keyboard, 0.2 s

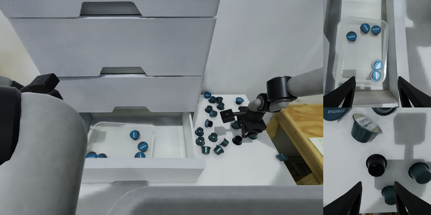R 323 519 373, 1 100 1, 3 -1 100, 42. L -259 330 268, 61 79 0, 0 0 -100, 56. Base. Camera 589, 0 72 70, 100 0 0

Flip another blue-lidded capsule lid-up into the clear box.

R> a2 f7 s2 x1 L> x1
